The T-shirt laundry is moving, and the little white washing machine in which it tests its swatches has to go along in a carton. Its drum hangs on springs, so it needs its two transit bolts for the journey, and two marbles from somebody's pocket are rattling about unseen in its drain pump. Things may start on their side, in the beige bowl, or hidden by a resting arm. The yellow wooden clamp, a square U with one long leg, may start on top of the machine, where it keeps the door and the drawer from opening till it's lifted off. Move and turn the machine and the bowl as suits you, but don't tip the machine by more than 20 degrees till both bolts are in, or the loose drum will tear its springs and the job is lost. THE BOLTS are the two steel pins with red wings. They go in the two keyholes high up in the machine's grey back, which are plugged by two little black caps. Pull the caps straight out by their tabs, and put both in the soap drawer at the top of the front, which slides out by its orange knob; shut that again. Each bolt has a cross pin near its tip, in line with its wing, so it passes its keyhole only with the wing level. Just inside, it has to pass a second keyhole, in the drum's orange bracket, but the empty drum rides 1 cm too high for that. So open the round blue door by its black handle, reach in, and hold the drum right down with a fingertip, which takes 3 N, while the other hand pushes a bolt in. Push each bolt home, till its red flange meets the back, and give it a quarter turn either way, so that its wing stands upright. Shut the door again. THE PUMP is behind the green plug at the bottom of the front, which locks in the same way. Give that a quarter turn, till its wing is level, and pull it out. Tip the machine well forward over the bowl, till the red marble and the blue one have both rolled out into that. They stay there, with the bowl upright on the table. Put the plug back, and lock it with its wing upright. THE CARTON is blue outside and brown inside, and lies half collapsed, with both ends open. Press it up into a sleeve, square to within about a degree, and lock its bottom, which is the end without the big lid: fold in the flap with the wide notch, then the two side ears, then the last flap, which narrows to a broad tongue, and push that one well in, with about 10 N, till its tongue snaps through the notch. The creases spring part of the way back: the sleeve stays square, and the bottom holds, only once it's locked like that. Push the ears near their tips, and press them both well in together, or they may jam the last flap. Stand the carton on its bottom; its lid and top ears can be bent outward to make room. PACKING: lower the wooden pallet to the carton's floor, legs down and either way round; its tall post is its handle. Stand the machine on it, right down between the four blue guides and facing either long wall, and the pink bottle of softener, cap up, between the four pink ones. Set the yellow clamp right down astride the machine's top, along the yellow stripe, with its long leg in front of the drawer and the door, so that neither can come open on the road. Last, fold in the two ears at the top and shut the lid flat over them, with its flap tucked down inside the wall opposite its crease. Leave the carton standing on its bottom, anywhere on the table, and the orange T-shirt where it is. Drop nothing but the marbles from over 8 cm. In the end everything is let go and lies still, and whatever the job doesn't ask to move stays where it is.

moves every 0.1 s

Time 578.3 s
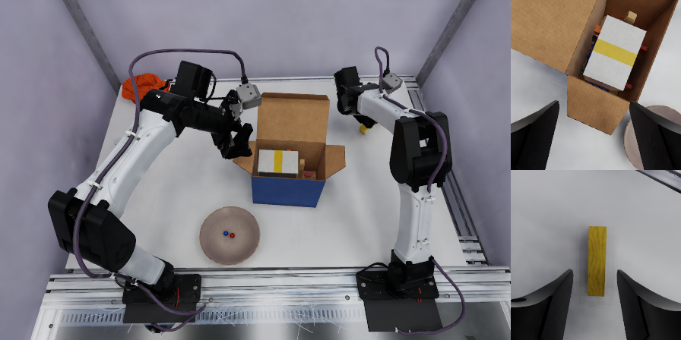C559 R591694418573554542551499414045 L490655364576561523533494406076

L467477511509480496500
L462474511510478496500
L460472512511478496500
L464475511510480496500
L460477511510479497500
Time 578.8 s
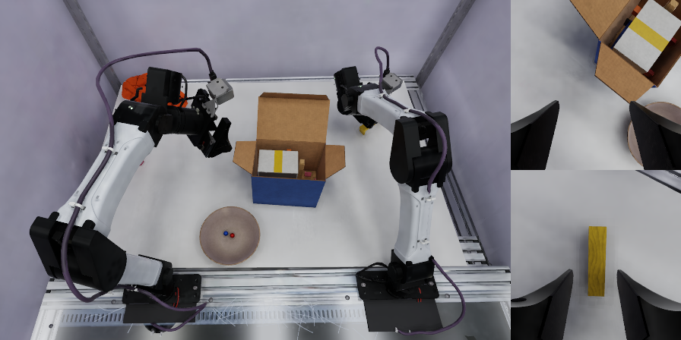C559 R591694418573554542551499414045 L476653366568560541555494417076

L460477511511479497500
L463478510510481497500
L460477511511479498500
L458477512511478498500
L462479511511480498500
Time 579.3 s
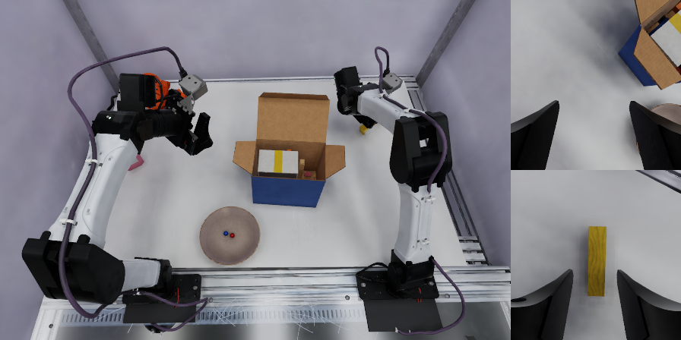C559 R591694418573554542551499414045 L462653369557560556573494431076

L458478511511479499500
L457477512512478499500
L461478511512480499500
L458478510512479500500
L456478511512478500500
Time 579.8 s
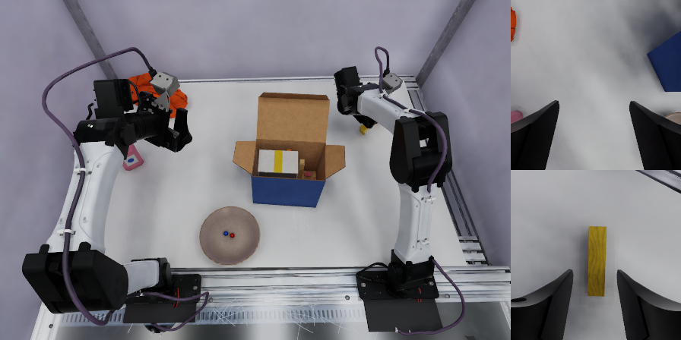C559 R591694418573554542551499414045 L447653372543559568586495450076

L460477510512480500500
L457478511512479501500
L456478511512478501500
L460478510512480502500
L457479510512478502484
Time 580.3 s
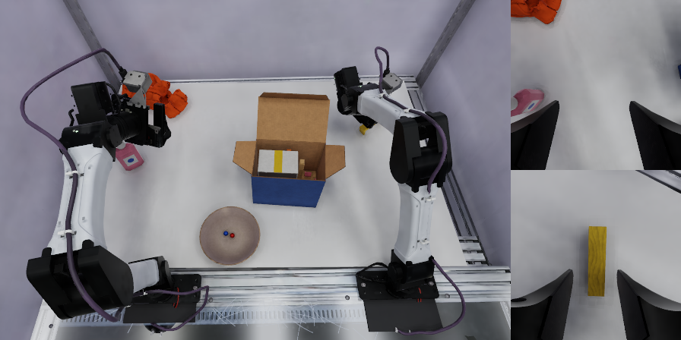C559 R591694418573554542551499414045 L432654374526558577596495471075

L455480510513477502484
L460480509513480502488
L456482510513478503484
L455482511513477504485
L460482511513479504489
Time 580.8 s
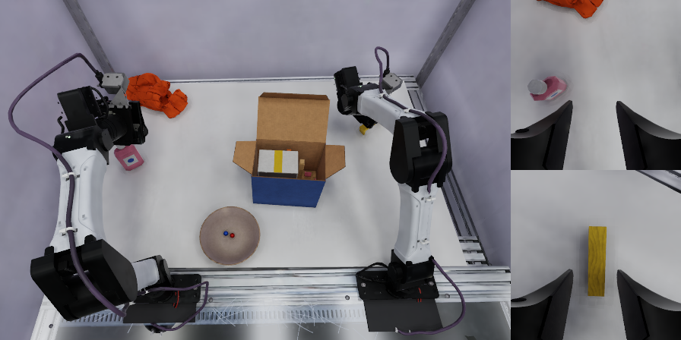C559 R591694418573554542551499414045 L419656376507557582600497494047

L457487511512477504500
L455492512512476504500
L460493511511479503500
L460500511511477504500
L462502511512477504500
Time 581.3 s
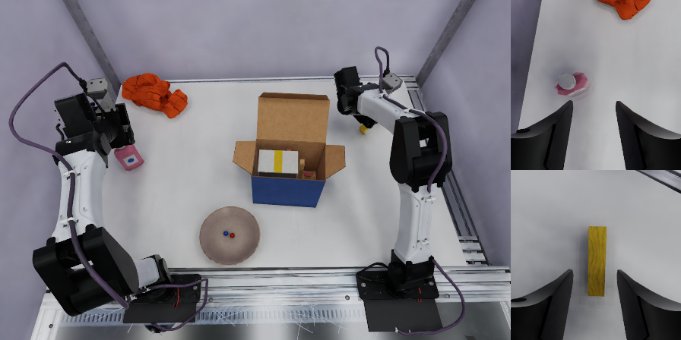C559 R591694418573554542551499414045 L407663378488557582599498515046

L465501511512478505500
L469501510512480505500
L475497510513483505500
L479494509514486505500
L483491509513488505500
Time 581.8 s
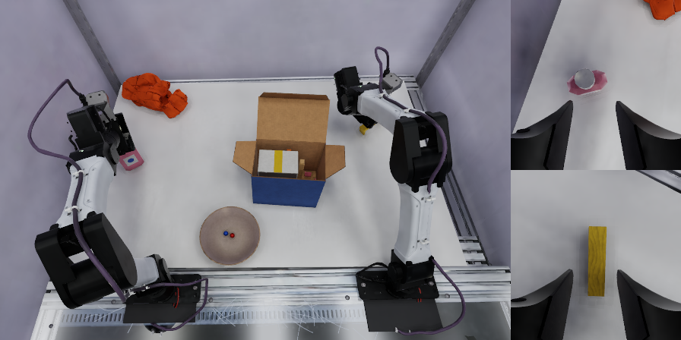C559 R591694418573554542551499414045 L401673378474557578595500532046

L485487509513490505500
L487484509513491505500
L488484508513492505500
L489485508512492504500
L490486508511492504500
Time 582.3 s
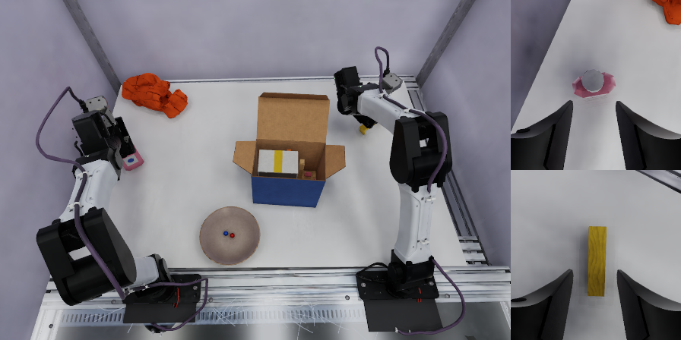C559 R591694418573554542551499414045 L398677378468555577593500538046

L490486508511493504500
L492483508511494504500
L493480507511495504500
L493477507511496504500
L494477507511496503500
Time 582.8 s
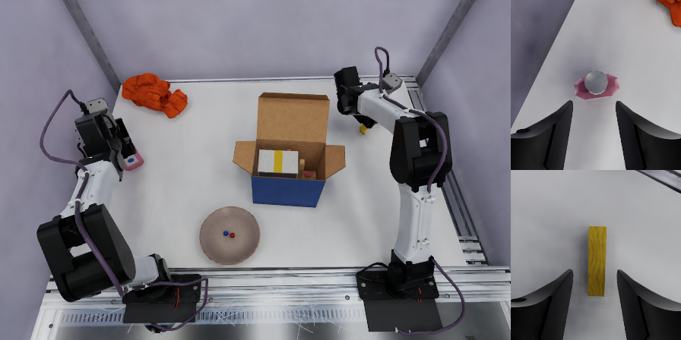C559 R591694418573554542551499414045 L397679379466554577592501540046

L495478507510496503500
L495478506510496503500
L495479506509497503500
L496481505508498503500
L497484503506499502500
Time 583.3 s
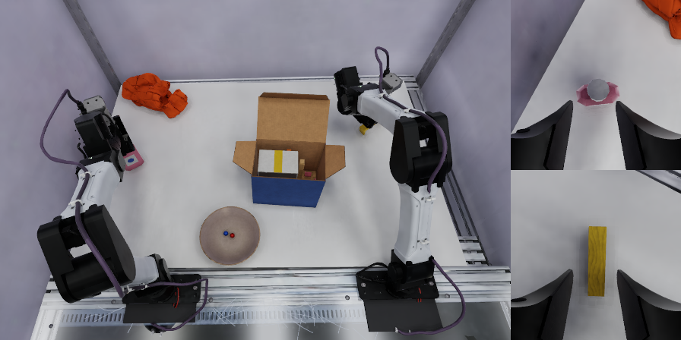C559 R591694418573554542551499414045 L396676380463549579590500543046

L499488501504500502500
L500494500
hold
L501503499
L500504499
L501504499
L501504499
L500504499
L500504499
L500504499
L500504499
L500504499
R503504501499501500500 L500504501499492500500
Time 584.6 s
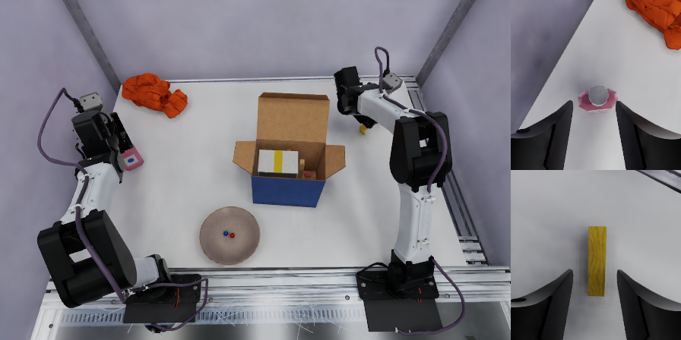C559 R591694418573554542551499414045 L396672380461545580590500543046

R506508502499502500500 L500505502498485500500
R507512507501502500500 L502505503498487499500
R507517511502501501500 L500505504499492498500
R508522510 L492502510504494500500
R508524508500501500500 L488499517509496501500
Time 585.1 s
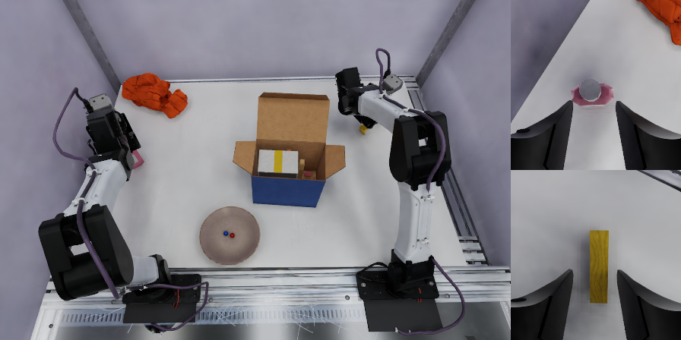C559 R593696420573553542549501413045 L398676382456548576587502549046

R506522504 L488499519510496501500
R504521501 L490502514507497500500
R503518500497499500500 L492503508505497500500
R503516499497499500500 L493503505503497499500
R503515499497499500500 L494505503502497499500
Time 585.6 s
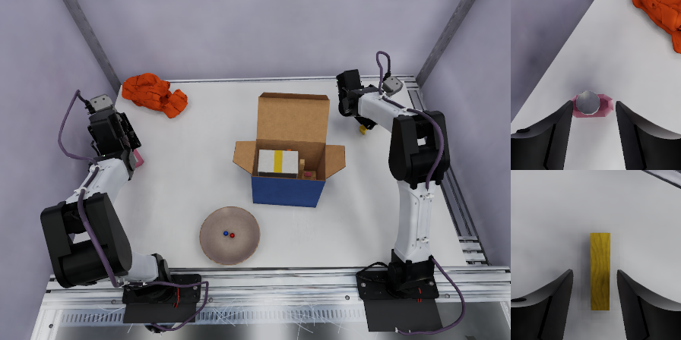C559 R593698421574553542549501413045 L397679385456546577587501549046

R502516498497499500500 L495507502501497499500
R502516498496499500500 L495507502501497499500
R502516498496500500500 L495508501500497499500
R502515499497500500500 L494506502501497499500
R502515499497500500500 L495503502501497499500
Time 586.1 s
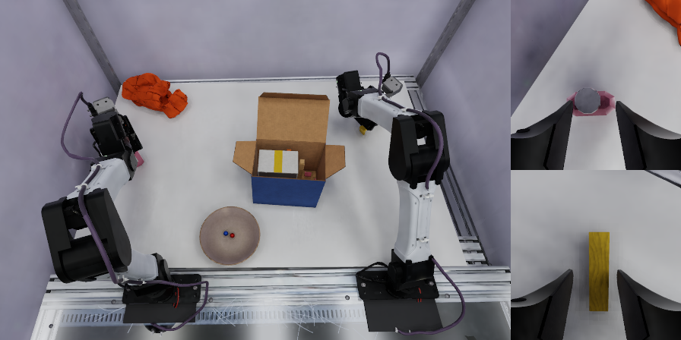C559 R594699420574553542549500413045 L397682384456548576587502549046

R502513499497500500500 L495501502502497499500
R502512499 L495499502503497499500
R502511499 L495498502503497499500
R501507499 L494498502503497499500
R500502500 L495498502502498499500
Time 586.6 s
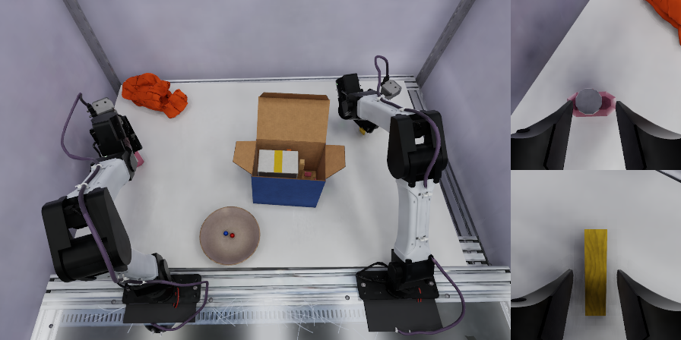C559 R594703420574554540549498413045 L396683384455547576586501550046

L496499502
L498498502
L500498502
L500497501
L500497501
L500498501
L500498501
L500497501
L500498501
L500498501
L500498501
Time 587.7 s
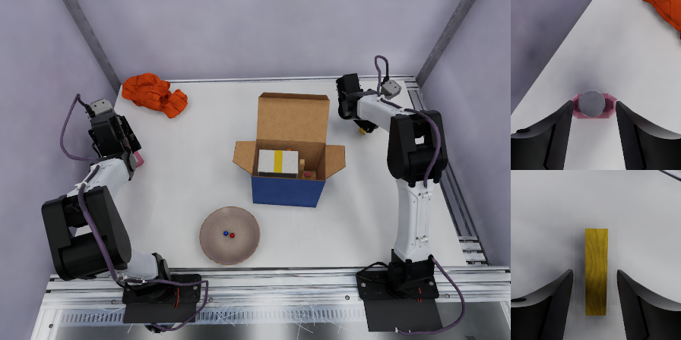C559 R594703420574554540549498413045 L396683385455547575586500551046

R500499500500500500490 L499495502
R500499500500500500490 L497493502
R500499500500500500483 L497492502
R500499500500500500489 L497493502
R500499500500500500468 L499497500
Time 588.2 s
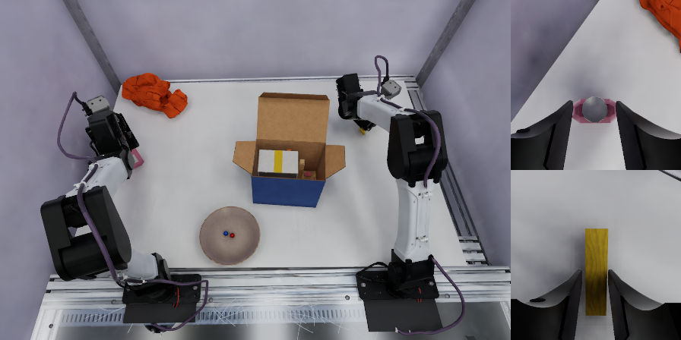C559 R594703420574554540549498413024 L394681385454546576585500552046

R500499500500500500475
R500499500500500500480
R500499500500500500480
R500499500500500500480
L501500500499501500493
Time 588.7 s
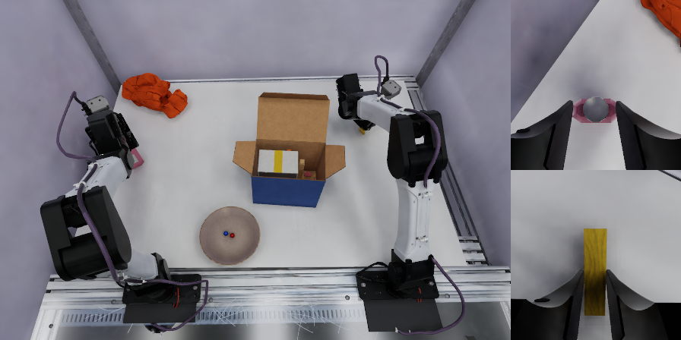C559 R594703420574554540549498413021 L394681385454546575585500552046

L501499500499501500493
L501499500500501500495
hold
hold
hold
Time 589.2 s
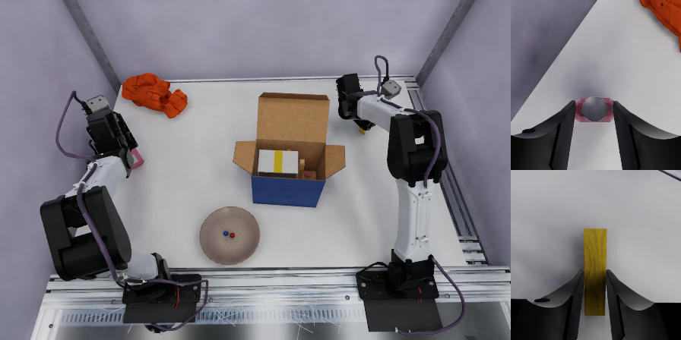C559 R594703420574554540549498413021 L395681385455547576586499552040

L500499500500500501490
L500499500500500501490
L500499500500500501493
hold
hold
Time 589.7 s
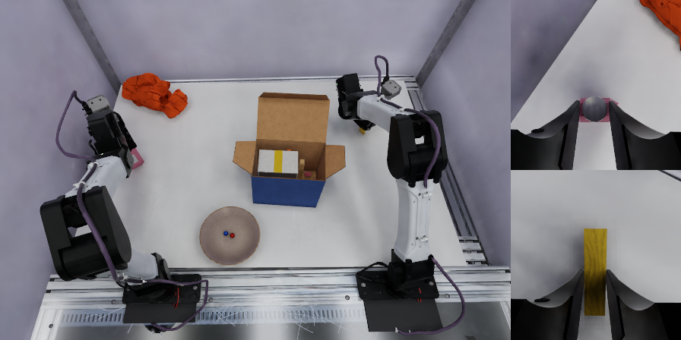C559 R594703420574554540549498413021 L395681385455547576586500551031

hold
L500499500500499500469
L500500500500500500469
L501500500500500500476
L501499500500500500476
L500500500500500500476
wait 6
L506495491495501498490
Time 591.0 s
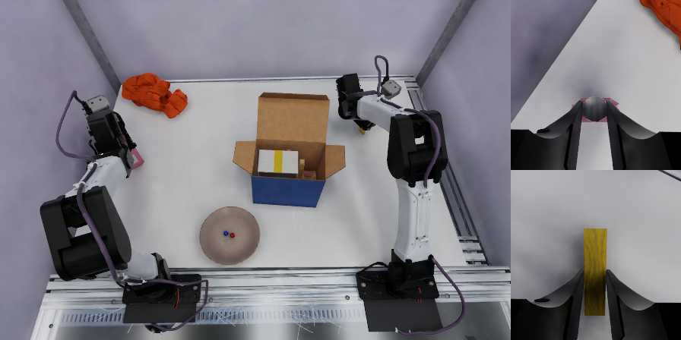C559 R594703420574554540549498413021 L395681385455547576586500551025

L512491482489503496490
L525476482490509497490
L536461487494515499490
L547449498500522500490
L553443506503526500490
